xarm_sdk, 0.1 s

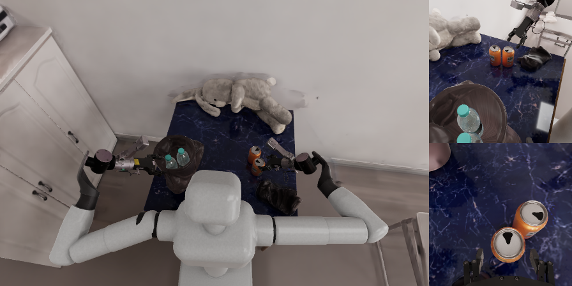R 399 -239 155, 40 56 -73, 81 -59 -1, 70. L 276 251 324, 31 -70 -65, -92 -40 0, 69. Camera -195 -17 1263, 54 3 -84, 5 -100 -1
right.set_servo_cartesian([399.0, -238.8, 154.7, -179.3, -43.1, 53.5])
right.set_gripper_position(843)
left.set_servo_cartesian([276.3, 251.3, 324.4, -179.9, -49.7, -66.4])
left.set_gripper_position(837)

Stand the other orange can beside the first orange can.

right.set_servo_cartesian([392.8, -250.5, 198.7, -179.9, -43.7, 53.7])
right.set_gripper_position(850)
left.set_servo_cartesian([276.1, 251.3, 324.5, -179.8, -49.8, -66.4])
left.set_gripper_position(850)
